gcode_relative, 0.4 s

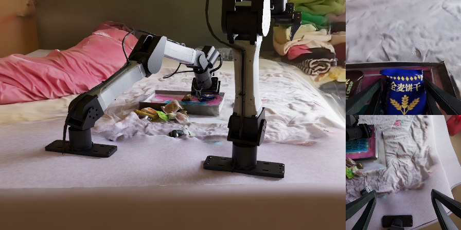R 268 -273 309, 48 -1 -88, -1 -100 1, 98. L 622 -18 24, 68 -3 -73, 2 -100 6, 68. Camera -917 -303 420, 92 26 -29, 27 -96 0

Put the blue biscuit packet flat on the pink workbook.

T2 G91 G1 X-1.0 Y2.7 Z19.1 A-0.3 B-0.7 C-0.2 S82.4
